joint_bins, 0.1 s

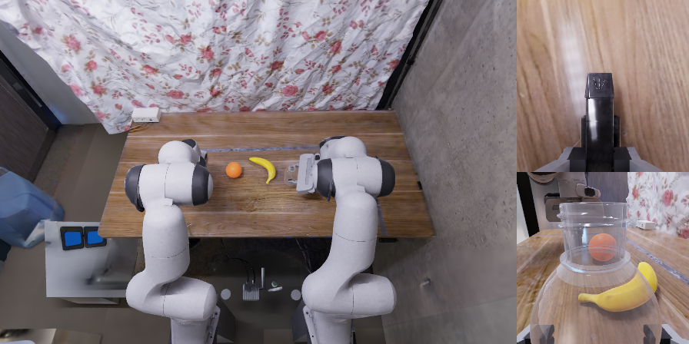R joints -3 42 -4 -114 85 109 -108, 570 -149 64, 16 91 -38, 99 -17 0, 58. L joints -10 31 12 -126 -12 156 -21, 550 280 56, 1 2 -100, 98 -22 0, 16. Camera -154 -18 1248, 53 2 -85, -1 -100 -2

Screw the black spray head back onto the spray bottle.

128 128 128 128 128 128 128 56 123 119 130 127 132 120 123 0
